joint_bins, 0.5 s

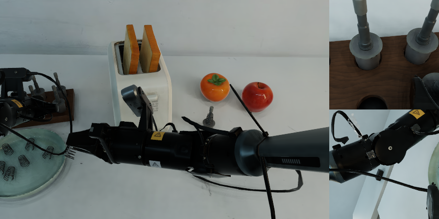R joints 42 120 -71 -47 -46 94, 330 166 145, 24 96 -16, 37 -25 -90, 14. L joints 5 118 -65 4 -13 -6, 531 334 43, 80 5 -59, 7 -100 0, 25. Camera 19 29 507, 73 -2 -68, -1 -100 2

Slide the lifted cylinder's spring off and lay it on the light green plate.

128 128 128 128 128 128 26 129 123 133 128 125 128 103
